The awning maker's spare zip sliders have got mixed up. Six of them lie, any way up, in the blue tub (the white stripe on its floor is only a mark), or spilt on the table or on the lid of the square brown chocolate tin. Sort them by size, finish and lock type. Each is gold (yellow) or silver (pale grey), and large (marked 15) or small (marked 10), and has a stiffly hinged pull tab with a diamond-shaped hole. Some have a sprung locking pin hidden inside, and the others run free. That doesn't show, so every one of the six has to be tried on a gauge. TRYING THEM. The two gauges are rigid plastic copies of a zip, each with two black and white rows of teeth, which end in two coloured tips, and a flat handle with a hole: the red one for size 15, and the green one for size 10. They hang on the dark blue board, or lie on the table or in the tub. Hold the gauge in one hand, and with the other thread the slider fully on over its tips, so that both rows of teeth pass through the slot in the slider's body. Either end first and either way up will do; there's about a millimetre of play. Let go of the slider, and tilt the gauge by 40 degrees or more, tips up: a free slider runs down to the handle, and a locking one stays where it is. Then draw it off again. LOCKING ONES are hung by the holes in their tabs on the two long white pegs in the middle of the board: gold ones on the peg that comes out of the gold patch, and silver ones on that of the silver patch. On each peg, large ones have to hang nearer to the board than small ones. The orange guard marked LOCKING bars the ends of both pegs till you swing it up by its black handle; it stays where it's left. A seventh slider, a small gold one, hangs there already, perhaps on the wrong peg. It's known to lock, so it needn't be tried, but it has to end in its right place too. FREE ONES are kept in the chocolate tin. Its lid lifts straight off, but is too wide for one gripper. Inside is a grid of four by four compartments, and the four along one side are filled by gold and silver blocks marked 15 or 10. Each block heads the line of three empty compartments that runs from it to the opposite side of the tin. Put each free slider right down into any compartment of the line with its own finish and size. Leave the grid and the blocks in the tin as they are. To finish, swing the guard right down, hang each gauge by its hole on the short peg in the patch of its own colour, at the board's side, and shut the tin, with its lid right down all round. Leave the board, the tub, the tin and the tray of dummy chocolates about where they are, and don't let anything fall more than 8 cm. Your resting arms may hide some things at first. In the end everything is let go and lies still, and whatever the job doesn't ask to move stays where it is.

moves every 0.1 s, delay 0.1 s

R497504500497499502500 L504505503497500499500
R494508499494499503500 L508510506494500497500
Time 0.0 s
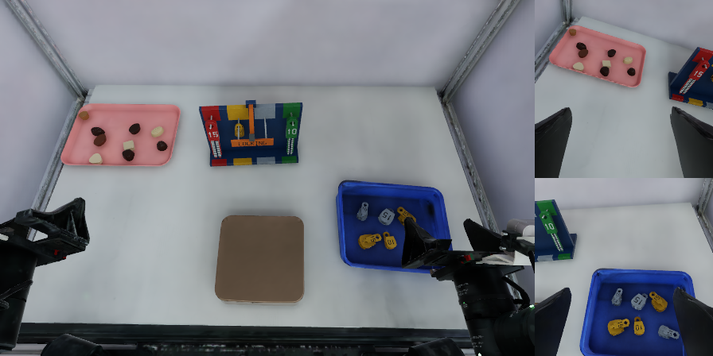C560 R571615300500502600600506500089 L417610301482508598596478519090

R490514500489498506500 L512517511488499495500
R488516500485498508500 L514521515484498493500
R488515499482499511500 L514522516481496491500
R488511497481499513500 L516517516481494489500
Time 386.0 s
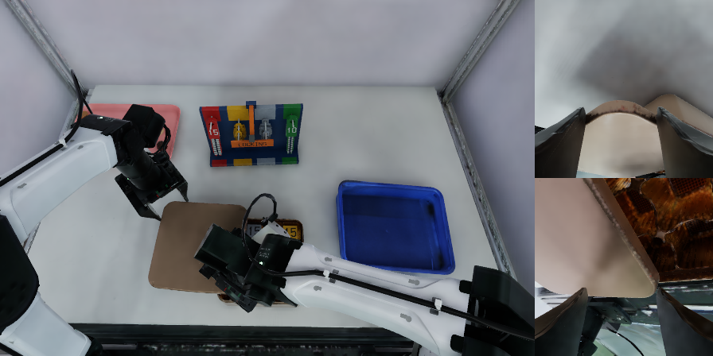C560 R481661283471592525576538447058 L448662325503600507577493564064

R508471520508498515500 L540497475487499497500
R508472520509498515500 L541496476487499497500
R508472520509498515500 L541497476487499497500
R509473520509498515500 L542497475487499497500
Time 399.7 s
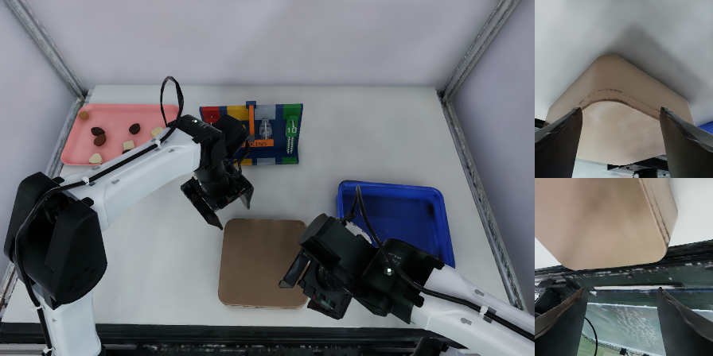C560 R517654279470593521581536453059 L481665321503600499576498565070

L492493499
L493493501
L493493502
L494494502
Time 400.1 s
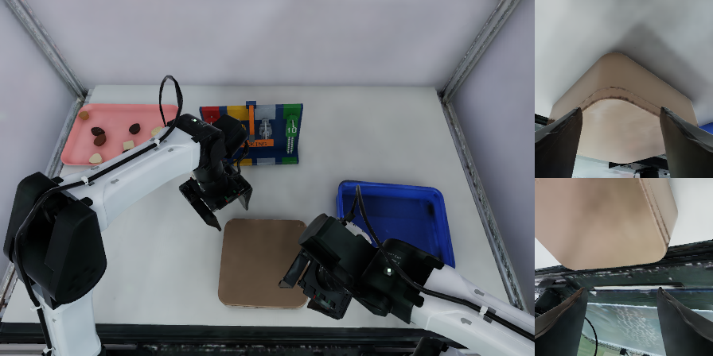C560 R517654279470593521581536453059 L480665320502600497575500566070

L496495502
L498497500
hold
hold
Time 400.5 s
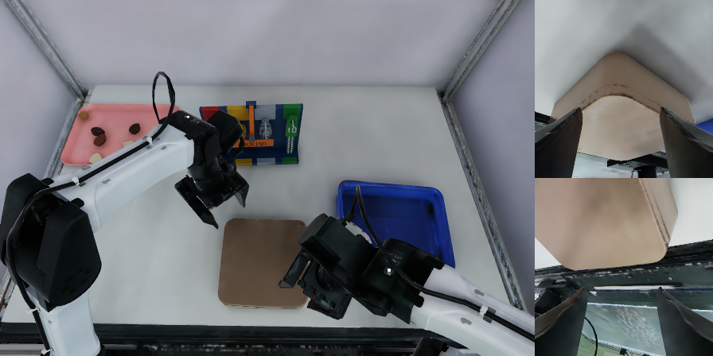C560 R517654279470593521581536453059 L479663321503600498574499567070

L500502499
L500502499
L500502499
L500502499
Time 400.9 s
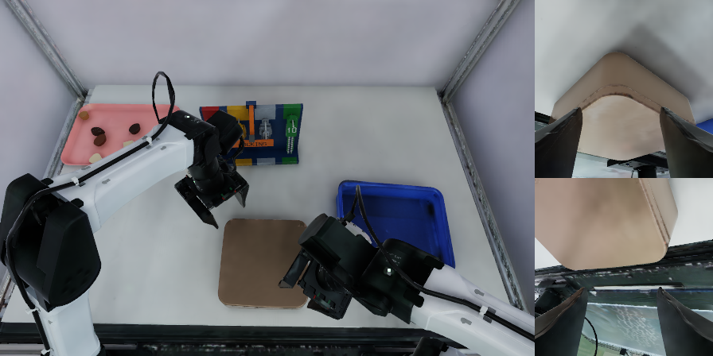C560 R517654279470593521581536453059 L479663321503600498574499567070

hold
hold
hold
hold
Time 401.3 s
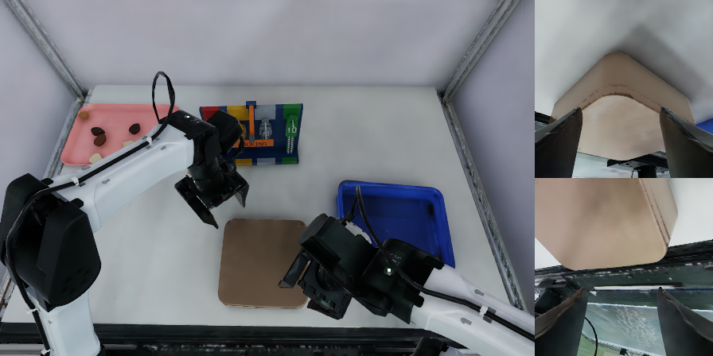C560 R517654279470593521581536453059 L479663321503600498574499567070

hold
hold
hold
L500502499
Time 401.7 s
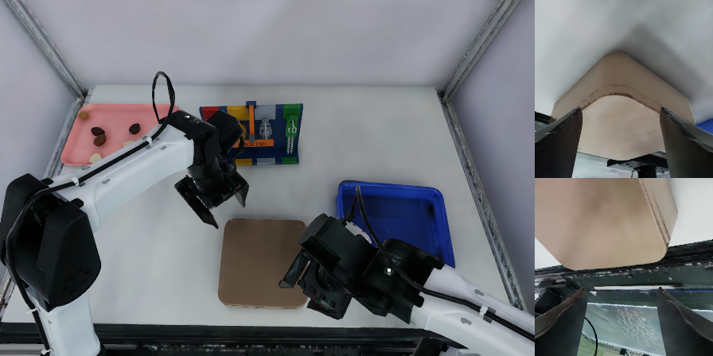C560 R517654279470593521581536453059 L479663321503600498574499567070

hold
L500502499
done
